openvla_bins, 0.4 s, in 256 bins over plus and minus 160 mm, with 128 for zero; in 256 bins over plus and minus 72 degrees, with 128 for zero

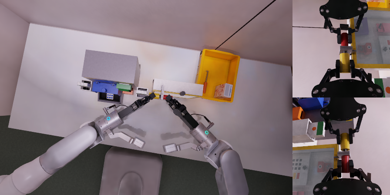R 85 7 581, -66 -74 15, 3 -22 -98, 16. L 19 -2 581, 85 -53 7, 0 13 99, 20. Camera 812, 0 -5 -100

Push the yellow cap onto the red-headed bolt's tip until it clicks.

129 128 128 128 128 127 116 129 128 128 128 128 128 138
